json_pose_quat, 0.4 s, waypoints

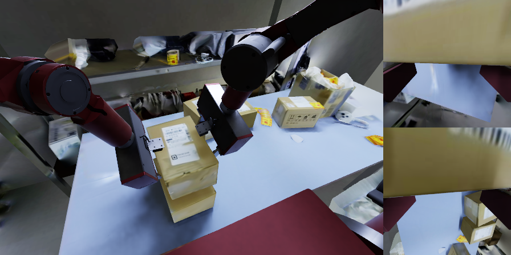R 387 -186 205, 29 15 -94, 95 3 30, 92. L 381 -22 198, 29 -25 -92, -95 -1 -30, 92. Base. Head -22 42. Camera 90 -22 556, 69 -27 -67, -37 -93 0
{"right": {"position": [0.387, -0.186, 0.205], "rotation": [0.053, 0.680, 0.714, 0.158], "gripper": 0.092}, "left": {"position": [0.381, -0.022, 0.198], "rotation": [0.019, -0.683, 0.704, -0.196], "gripper": 0.092}, "base": [0.000, 0.000, 0.000], "head": [-0.381, 0.734]}

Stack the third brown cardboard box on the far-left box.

{"right": {"position": [0.374, -0.184, 0.194], "rotation": [0.054, 0.680, 0.713, 0.160]}, "left": {"position": [0.368, -0.020, 0.188], "rotation": [0.020, -0.682, 0.704, -0.198]}, "head": [-0.380, 0.734]}
